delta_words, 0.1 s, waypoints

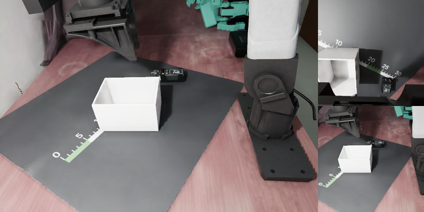R -61 183 407, 7 100 2, 6 -3 100, 44. Camera 294, -4 62 78, 100 7 0

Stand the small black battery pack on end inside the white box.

R right 40 down 28 away 51 tipnear 3 cw 1 tipright 15 open 10
